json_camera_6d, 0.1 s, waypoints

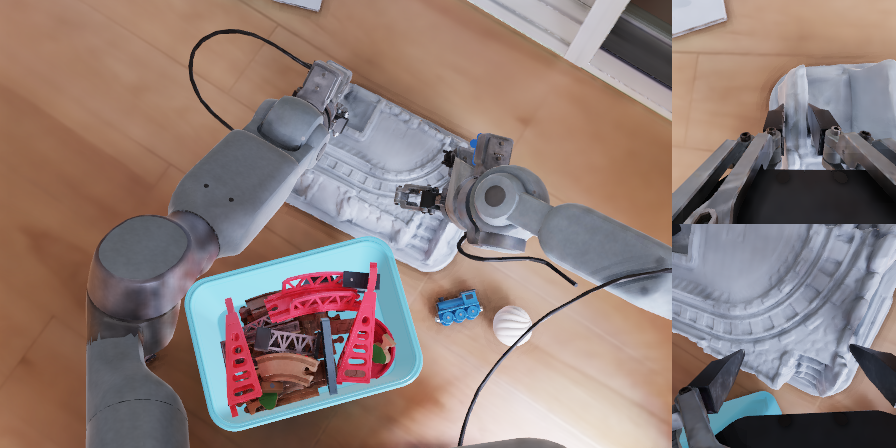R 138 -28 1411, -25 0 97, 95 20 25, 101. L -8 -195 1467, 18 -27 95, 88 48 -3, 22. Camera 1445, 0 -24 -97
{"right": {"position": [0.138, -0.028, 1.411], "rotation": [0.192, -0.980, 0.050, 0.948, 0.199, 0.249], "gripper": 0.101}, "left": {"position": [-0.008, -0.195, 1.467], "rotation": [0.442, -0.838, -0.321, 0.879, 0.475, -0.030], "gripper": 0.022}}

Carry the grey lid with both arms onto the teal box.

{"right": {"position": [0.130, -0.046, 1.377], "rotation": [0.186, -0.982, 0.038, 0.942, 0.189, 0.278], "gripper": 0.101}, "left": {"position": [0.013, -0.197, 1.438], "rotation": [0.445, -0.833, -0.328, 0.868, 0.492, -0.072], "gripper": 0.005}}
